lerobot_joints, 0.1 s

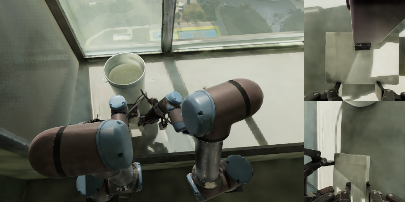R joints 107 -67 138 -167 -53 -168, 319 95 96, -9 60 -79, 10 -79 -61, 28. L joints -87 -93 -149 -29 90 -92, 314 185 85, 0 0 -100, -100 -9 0, 61. Camera -93 43 1121, 48 -2 -88, -7 -100 -2
{"right_j1.pos": 106.5, "right_j2.pos": -67.4, "right_j3.pos": 137.6, "right_j4.pos": -166.8, "right_j5.pos": -53.1, "right_j6.pos": -168.4, "right_grip.pos": 32, "left_j1.pos": -87.4, "left_j2.pos": -93.1, "left_j3.pos": -148.5, "left_j4.pos": -28.6, "left_j5.pos": 89.6, "left_j6.pos": -92.2, "left_grip.pos": 69}

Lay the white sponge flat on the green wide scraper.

{"right_j1.pos": 102.8, "right_j2.pos": -69.3, "right_j3.pos": 137.1, "right_j4.pos": -158.4, "right_j5.pos": -52.1, "right_j6.pos": -179.0, "right_grip.pos": 32, "left_j1.pos": -92.0, "left_j2.pos": -94.4, "left_j3.pos": -147.1, "left_j4.pos": -28.7, "left_j5.pos": 89.6, "left_j6.pos": -101.1, "left_grip.pos": 69}
